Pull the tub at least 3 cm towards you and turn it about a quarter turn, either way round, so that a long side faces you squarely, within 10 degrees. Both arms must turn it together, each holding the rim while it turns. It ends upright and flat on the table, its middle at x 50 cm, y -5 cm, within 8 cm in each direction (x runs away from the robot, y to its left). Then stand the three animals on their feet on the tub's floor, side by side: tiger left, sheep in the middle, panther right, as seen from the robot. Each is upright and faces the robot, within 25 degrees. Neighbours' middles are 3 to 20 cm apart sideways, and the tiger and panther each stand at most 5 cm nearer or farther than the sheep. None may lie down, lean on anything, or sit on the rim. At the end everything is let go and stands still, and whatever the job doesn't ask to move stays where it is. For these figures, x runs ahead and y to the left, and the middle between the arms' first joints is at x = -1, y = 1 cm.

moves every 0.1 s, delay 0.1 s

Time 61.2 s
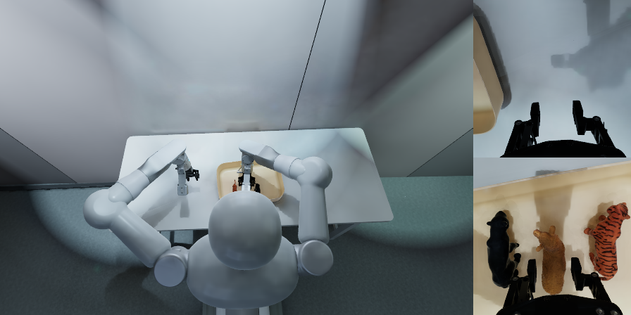C560 R511807383499597475400500503039e565708353 L444786385507600500400507496037e397698323

R500453506
R500456504
R500460503e496470491
R500477502e494479493
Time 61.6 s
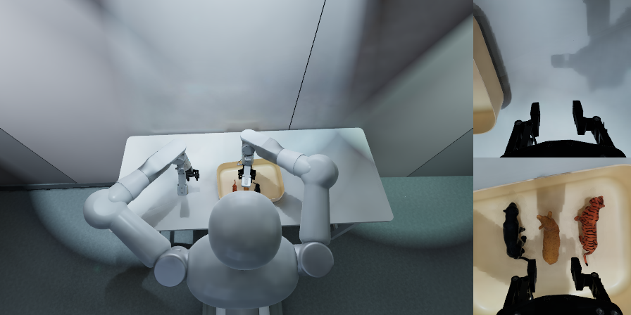C560 R511790384498597475400499503039e566700351 L444786385507600500400507496037e397698323

R502491504
hold
hold
hold
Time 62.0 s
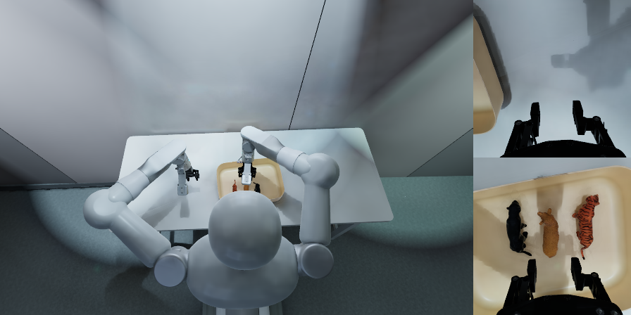C560 R511788385499597476400500503039e565696349 L444786385507600500400507496037e397698323

hold
hold
hold
hold
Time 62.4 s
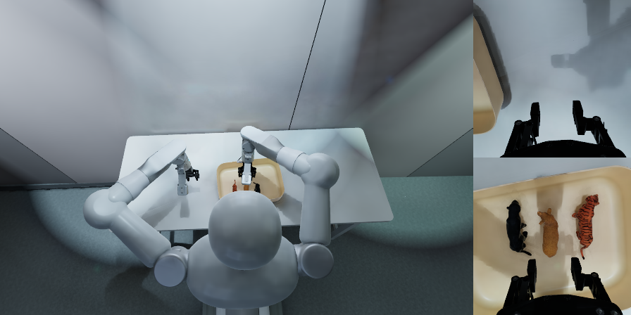C560 R511787385499597476400500503039e565696349 L444786385507600500400507496037e397698323

hold
hold
hold
hold
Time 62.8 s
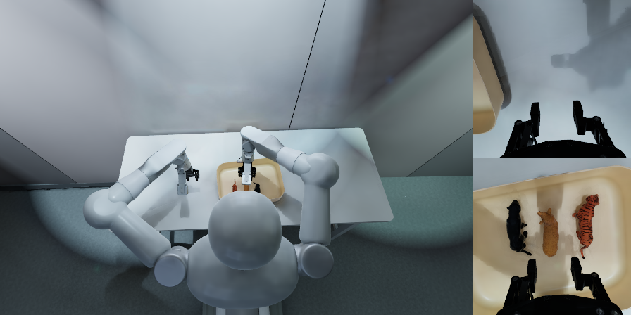C560 R511787385499597476400500503039e565696349 L444786385507600500400507496037e397698323

hold
hold
hold
hold
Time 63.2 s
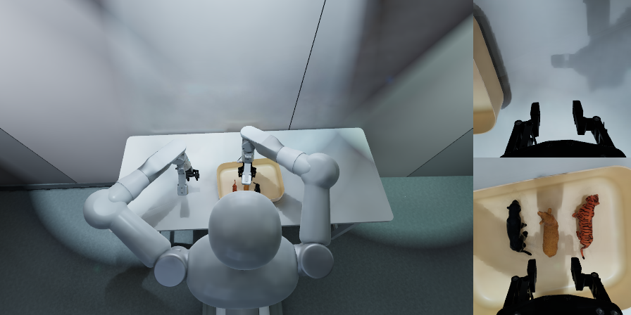C560 R511787385499597476400500503039e565696349 L444786385507600500400507496037e397698323

done
